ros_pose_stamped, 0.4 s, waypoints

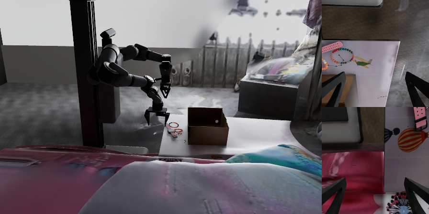R 298 -189 118, -3 -1 -100, 100 -3 -3, 89. L 315 190 174, 2 2 -100, -3 100 2, 89. Camera 485 -1816 819, -10 93 -34, 99 10 0
right_pose: {position: {x: 0.2977, y: -0.1886, z: 0.1178}, orientation: {x: -0.717, y: -0.697, z: 0.013, w: 0.006}}
right_gripper: {position: 0.0891}
left_pose: {position: {x: 0.3149, y: 0.1899, z: 0.1741}, orientation: {x: -0.013, y: 1.000, z: 0.010, w: 0.009}}
left_gripper: {position: 0.0890}

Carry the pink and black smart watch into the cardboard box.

right_pose: {position: {x: 0.3085, y: -0.1785, z: 0.1120}, orientation: {x: -0.717, y: -0.697, z: 0.013, w: 0.006}}
right_gripper: {position: 0.0431}
left_pose: {position: {x: 0.3177, y: 0.1742, z: 0.1584}, orientation: {x: -0.206, y: 0.979, z: 0.006, w: 0.010}}
left_gripper: {position: 0.0397}
